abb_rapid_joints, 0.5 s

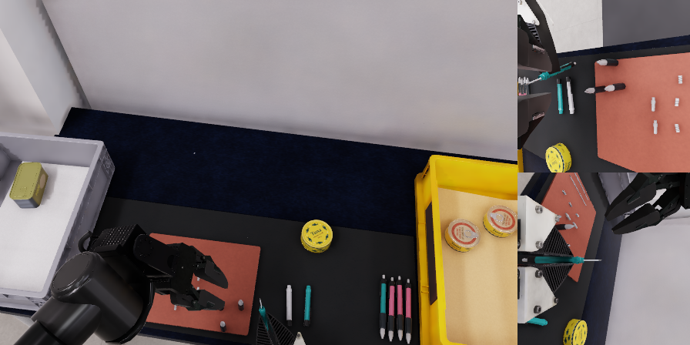R joints 0 -21 59 -63 -20 -33 -18, 421 12 88, 84 48 -24, 49 -87 -1, 10. L joints -18 25 -29 -93 153 -23 74, 441 99 154, 6 -54 -84, 100 2 7, 25. Camera 167 -16 1001, 54 9 -83, 16 -99 0
T_ROB_R: MoveAbsJ [0.0,-20.6,58.7,-63.2,-19.9,-32.8,-18.0], vmax, fine, tool0;
T_ROB_R: g_MoveTo 9.8;
T_ROB_L: MoveAbsJ [-17.5,25.3,-29.0,-92.5,152.5,-22.7,74.3], vmax, fine, tool0;
T_ROB_L: g_MoveTo 25.5;

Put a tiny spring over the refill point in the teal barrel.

T_ROB_R: g_MoveTo 0.0;
T_ROB_L: MoveAbsJ [-22.7,40.7,-51.5,-99.5,119.3,2.4,65.3], vmax, fine, tool0;
T_ROB_L: g_MoveTo 26.4;
